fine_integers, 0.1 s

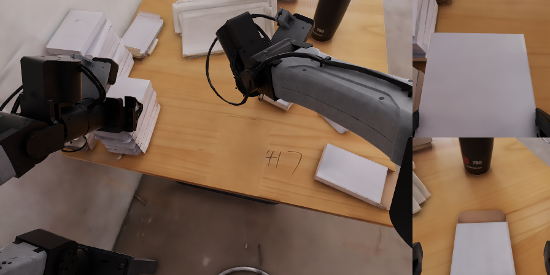R 490 -57 116, 77 -39 -50, -44 -90 1, 97. L 321 290 117, 70 0 -71, 0 -100 0, 86. Camera 63 1 546, 43 18 -88, 20 -98 -10
49037,-5749,11642,24711,-5743,14204,9733,32137,28972,11663,29057,49,11937,8556

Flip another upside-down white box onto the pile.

48780,-6087,11875,24746,-5722,14193,9820,32128,28967,11671,29038,56,11938,9820
